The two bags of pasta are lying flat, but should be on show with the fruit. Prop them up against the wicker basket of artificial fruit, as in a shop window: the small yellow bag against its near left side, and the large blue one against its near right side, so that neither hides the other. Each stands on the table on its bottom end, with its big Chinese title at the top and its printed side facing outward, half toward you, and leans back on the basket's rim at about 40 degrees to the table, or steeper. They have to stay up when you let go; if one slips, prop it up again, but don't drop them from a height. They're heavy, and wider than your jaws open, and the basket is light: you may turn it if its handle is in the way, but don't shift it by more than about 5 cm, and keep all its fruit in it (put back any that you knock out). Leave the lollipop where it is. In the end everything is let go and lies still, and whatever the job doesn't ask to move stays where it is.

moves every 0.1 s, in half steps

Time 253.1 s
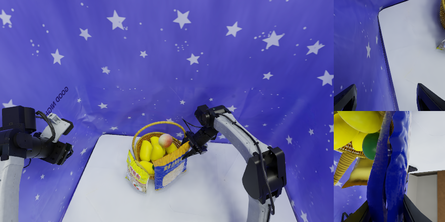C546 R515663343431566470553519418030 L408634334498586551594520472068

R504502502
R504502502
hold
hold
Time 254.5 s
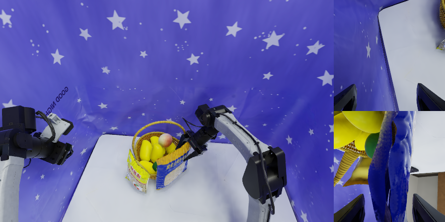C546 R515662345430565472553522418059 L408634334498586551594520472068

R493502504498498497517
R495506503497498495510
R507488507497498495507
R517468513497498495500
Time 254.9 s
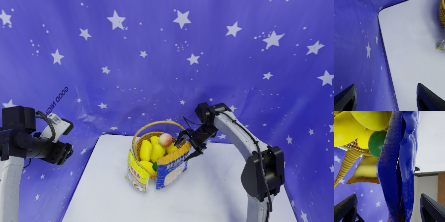C546 R515661346430565472553522418073 L408634334498586551594520472068

R529444524508502498500
R536432532519506500500
R538428531524510501500
R539426530529510501500
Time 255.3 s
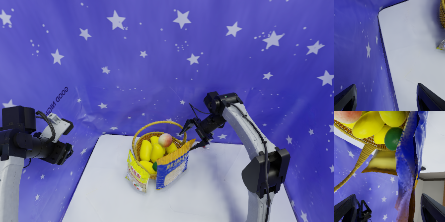C546 R521648353426565482548532418074 L408634334498586551594520472068

R539426530532510502500
R537422534538508500500
R556442522534512486500
R573462509531514474500
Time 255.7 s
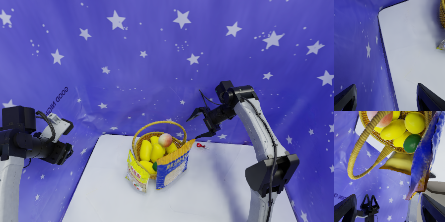C546 R527638359424565498542546422074 L408634334498586551594520472068

R589486488522518463500
R596496474518520456500
R581504467511516460500
R581508467511518460500
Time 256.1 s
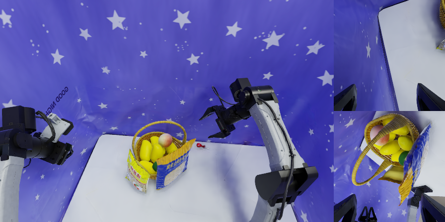C546 R540635357435575512541548423074 L408634334498586551594520472068

R587514466510518459500
R583510470511516460500
R586504468514518461500
R591506465515518460500
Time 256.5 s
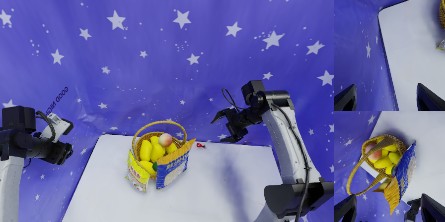C546 R551636353447582522541548422074 L408634334498586551594520472068

R585508467512516462500
R587506466511518460500
R591510465510518459500
R585512467509518461500
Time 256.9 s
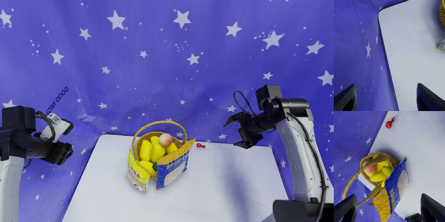C546 R561635349459585532541548422074 L408634334498586551594520472068

R587510466511518460500
R582508466509518461500
R578508466506518464500
R559508473503512470500
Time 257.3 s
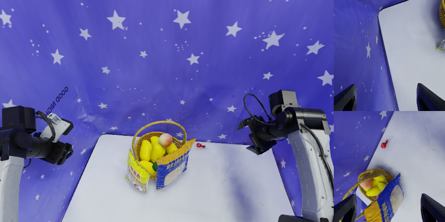C546 R573635345475587542541549423074 L408634334498586551594520472068

R551510476502512473500
R547510478500510474500
R546508476501512476500
R543506478500510477500
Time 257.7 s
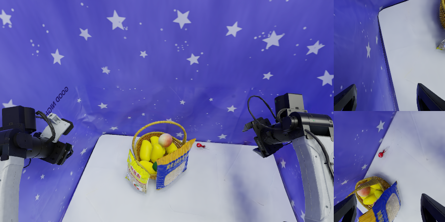C546 R577635343482587545541548423074 L408634334498586551594520472068

R539506479499510479500
R535508481499510479500
R535508481497510480500
R534506479498510482500
